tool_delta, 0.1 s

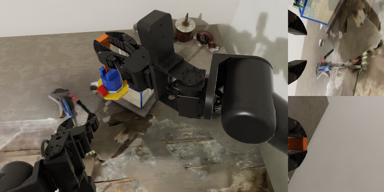R -89 392 368, -69 22 69, 70 -1 71, 26. L -186 628 282, -11 66 74, -96 11 -24, 53. Camera 777, 0 86 50, 100 0 0

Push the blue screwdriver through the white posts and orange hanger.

R500500500500500500474 L485531524493526493499
